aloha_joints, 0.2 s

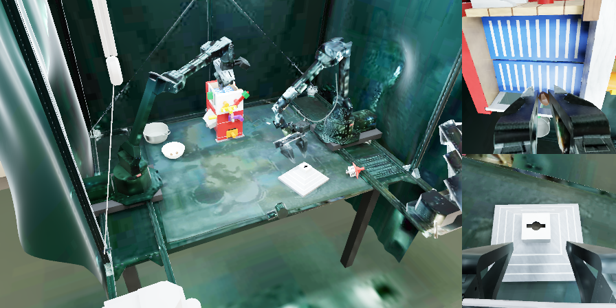R joints 3 11 30 47 69 -129, -157 -163 95, -68 -20 -71, -28 96 0, 54. L joints 23 32 -45 13 100 24, 235 19 252, 23 3 -97, -97 1 -23, 10. Camera -1021 484 936, 73 -30 -62, -38 -93 0
[0.399, 0.553, -0.794, 0.229, 1.741, 0.422, 0.18, 0.049, 0.197, 0.519, 0.828, 1.196, -2.252, 0.99]

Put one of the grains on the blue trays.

[0.395, 0.541, -0.772, 0.235, 1.701, 0.407, 0.00, 0.049, 0.197, 0.519, 0.828, 1.196, -2.252, 1.00]
